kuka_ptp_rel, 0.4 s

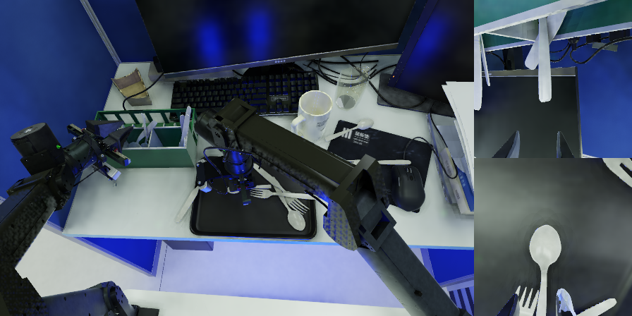R joints 51 145 136 -81 1 -51, 310 72 47, -2 -1 -100, 98 21 -2, 24. L joints 26 76 40 8 48 -153, 379 337 181, 83 -43 -35, 47 88 6, 26. Camera -2 3 723, 49 11 -87, 7 -99 -9

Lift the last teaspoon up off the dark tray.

R: PTP_REL {A1 -0.06, A2 0.22, A3 -6.07, A4 6.33, A5 0.02, A6 -0.04}
R: GRIP(23.0)
L: GRIP(26.1)
